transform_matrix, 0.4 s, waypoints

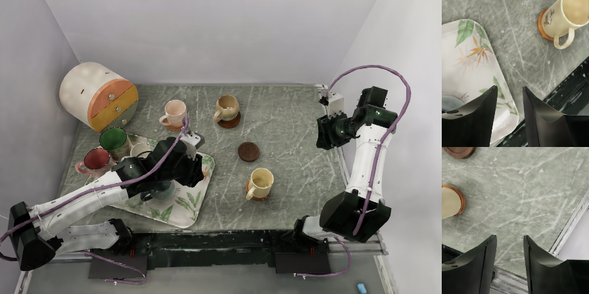R 276 -366 247, 50 26 -82, 45 -89 -1, 32. L 182 46 199, 48 -60 -64, -62 -75 24, 30. Camera -177 5 958, 51 -4 -86, -2 -100 4
right matrix: 0.740 0.448 0.502 0.276 0.364 -0.894 0.261 -0.366 0.566 -0.011 -0.824 0.247; gripper: 0.032
left matrix: 0.618 -0.622 0.481 0.182 -0.281 -0.746 -0.603 0.046 0.734 0.238 -0.636 0.199; gripper: 0.030

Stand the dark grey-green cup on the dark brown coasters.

right matrix: 0.740 0.448 0.501 0.276 0.364 -0.894 0.262 -0.366 0.565 -0.012 -0.825 0.247
left matrix: 0.644 -0.662 0.383 0.177 -0.317 -0.687 -0.653 0.137 0.696 0.300 -0.653 0.166
